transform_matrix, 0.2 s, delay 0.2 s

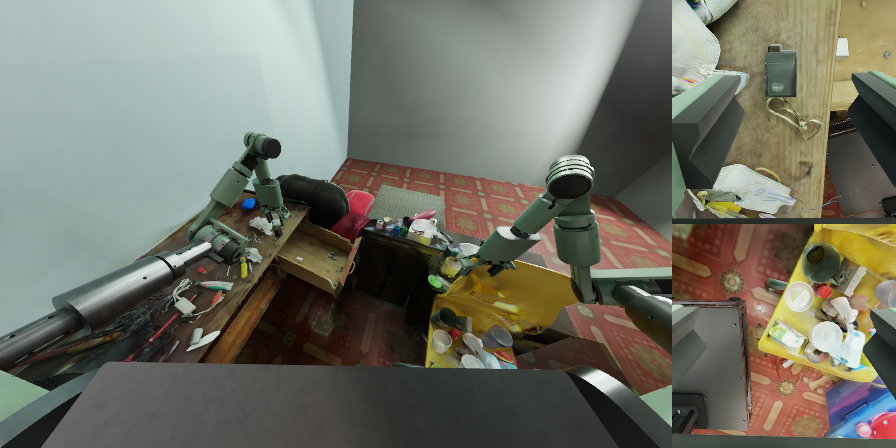R 437 -444 105, 3 1 -100, 0 -100 -1, 75. L 690 258 89, 0 0 -100, -30 -95 0, 52. Base. Camera 103 -3 630, 73 1 -68, 1 -100 0
right matrix: 0.999 0.001 0.034 0.437 0.000 -1.000 0.012 -0.444 0.034 -0.012 -0.999 0.105; gripper: 0.075
left matrix: 0.953 -0.302 0.001 0.690 -0.302 -0.953 0.001 0.258 0.001 -0.001 -1.000 0.089; gripper: 0.052
base: 0.000 0.000 0.000

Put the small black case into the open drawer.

right matrix: 0.999 0.001 0.034 0.436 0.000 -1.000 0.011 -0.444 0.034 -0.011 -0.999 0.105
left matrix: 0.953 -0.302 0.002 0.691 -0.302 -0.953 -0.001 0.260 0.002 0.000 -1.000 0.080; gripper: 0.048
base: 0.000 0.000 -0.001
